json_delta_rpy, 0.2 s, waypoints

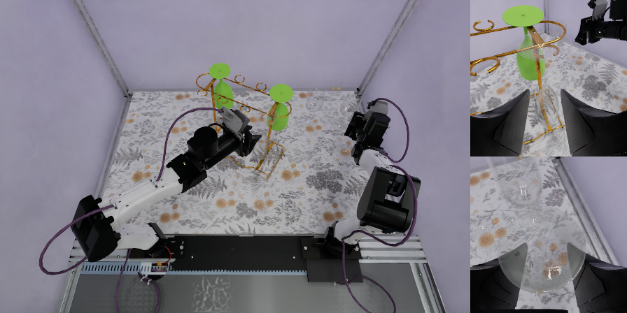R 427 -448 144, 88 -30 -38, -32 -95 0, 53. L 287 -29 308, 66 -76 -2, -76 -66 0, 40. Camera -169 19 940, 50 1 -86, 1 -100 -1

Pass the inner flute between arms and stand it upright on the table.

{"right": {"grip": 0.50}, "left": {"position": {"x": 0.1, "y": 0.2, "z": -0.3}, "rotation": {"roll": 0.1, "pitch": 0.1, "yaw": -0.1}, "grip": 0.44}}
